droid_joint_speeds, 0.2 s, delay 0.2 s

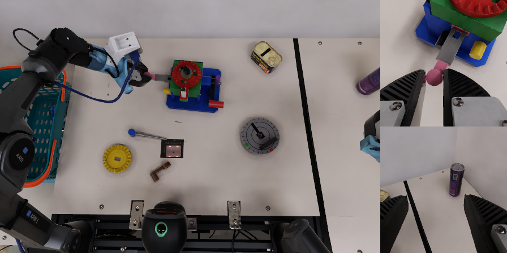R joints -57 38 -39 47 41 -51, 234 -420 289, 84 -39 -38, -42 -91 1, 68. L joints -5 117 -90 -40 58 83, 451 118 88, 19 -55 -81, -93 -36 2, 20. Camera 109 -27 685, 29 1 -96, 1 -100 -1

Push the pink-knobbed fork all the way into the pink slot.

[0.00, 0.00, 0.00, 0.00, 0.00, 0.00, 0.26, -0.04, 0.01, -0.03, 0.01, -0.01, -0.05, 1.00]
